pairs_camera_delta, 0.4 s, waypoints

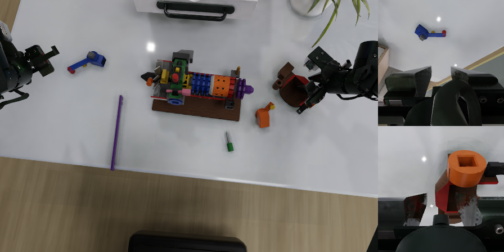R 342 -124 782, -35 -14 92, -74 64 -19, 41. L -346 -137 613, -10 -34 94, -91 42 5, 35. Camera 773, 0 -24 -97

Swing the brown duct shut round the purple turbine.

R: position x=+1 y=+0 z=+1 rotation rx=+0.2 ry=+0.2 rz=+0.0 grip=-41 | L: position x=+1 y=+0 z=+1 rotation rx=+0.0 ry=-0.2 rz=-0.1 grip=+1
